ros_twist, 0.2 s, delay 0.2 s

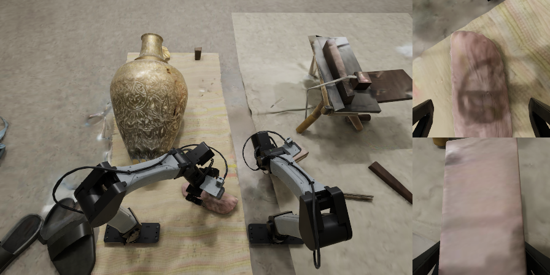R 261 -306 86, 36 -55 -75, -83 -56 1, 64. L 131 -23 82, -23 -47 -85, -88 47 -3, 97. Camera -139 -10 950, 51 1 -86, 1 -100 0

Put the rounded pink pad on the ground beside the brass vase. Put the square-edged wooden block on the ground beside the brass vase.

right_twist: {linear: {x: 0.000, y: 0.000, z: 0.000}, angular: {x: 0.00, y: 0.00, z: 0.00}}
right_gripper: {position: 0.045}
left_twist: {linear: {x: -0.004, y: 0.007, z: -0.065}, angular: {x: 0.00, y: 0.00, z: 0.00}}
left_gripper: {position: 0.098}
